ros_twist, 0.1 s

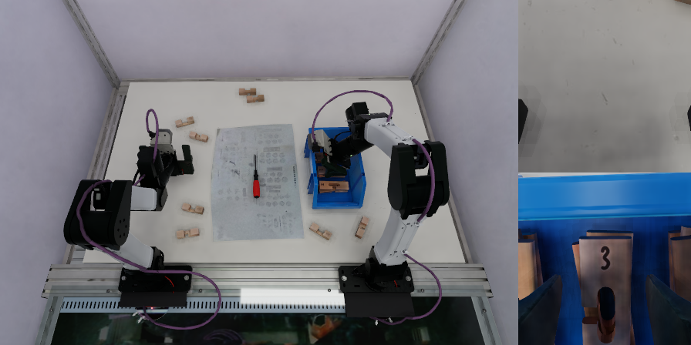R 334 -195 46, -1 61 -79, 100 -1 -2, 47. L 379 286 47, 92 -6 -38, -5 -100 4, 87. Camera -173 1 948, 48 2 -88, 1 -100 -2

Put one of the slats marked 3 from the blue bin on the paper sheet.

right_twist: {linear: {x: -0.010, y: -0.009, z: -0.010}, angular: {x: -0.03, y: 0.02, z: -0.01}}
right_gripper: {position: 0.046}
left_twist: {linear: {x: 0.000, y: 0.000, z: 0.000}, angular: {x: 0.00, y: 0.00, z: 0.00}}
left_gripper: {position: 0.087}
